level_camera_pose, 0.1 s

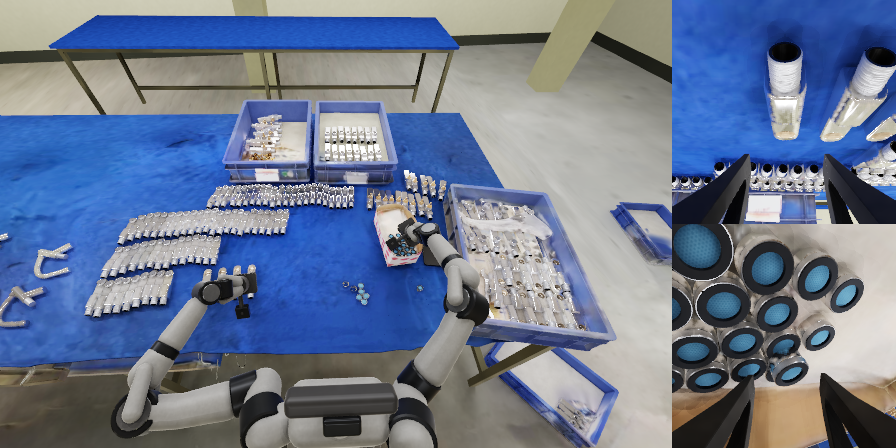R 309 942 709, 5 89 45, -52 -36 78, 41. L -308 933 489, -8 84 54, -99 1 -15, 45. Camera 1013, 1 77 63, 100 -2 0
R577735427505589545448464578041 L423733372492584554401501485045

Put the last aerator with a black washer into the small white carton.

R578735428505589545449464578043 L423733372492584554401501485046
